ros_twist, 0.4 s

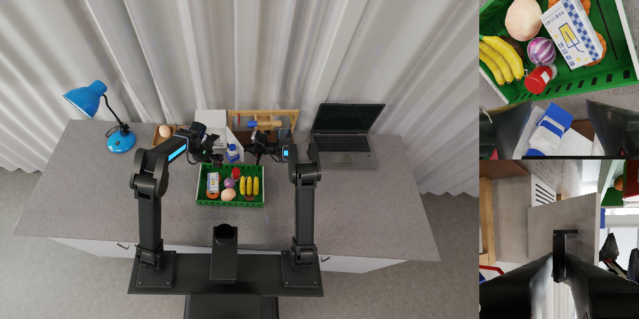R 491 -70 136, 27 90 -33, -96 29 0, 14. L 406 63 135, 7 -43 -90, 49 80 -35, 63. Camera -133 -39 1094, 50 0 -86, 0 -100 0

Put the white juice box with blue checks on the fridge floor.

right_twist: {linear: {x: 0.001, y: 0.001, z: 0.000}, angular: {x: 0.00, y: 0.00, z: 0.00}}
right_gripper: {position: 0.000}
left_twist: {linear: {x: -0.081, y: 0.024, z: -0.085}, angular: {x: 0.85, y: 0.64, z: 0.88}}
left_gripper: {position: 0.064}
